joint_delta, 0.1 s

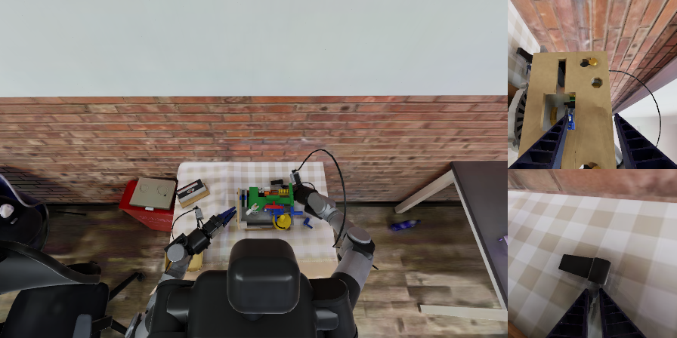R joints -50 -44 60 -57 65 -20 56, 553 -162 30, 59 51 -62, 43 -85 -29, 14. L joints 13 30 -11 -118 117 29 94, 361 79 230, 71 -71 0, 0 0 100, 52. Camera 25 -4 1296, 45 0 -89, -1 -100 0

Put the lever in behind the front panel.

R500500500500500500500486 L520510531498529544513478
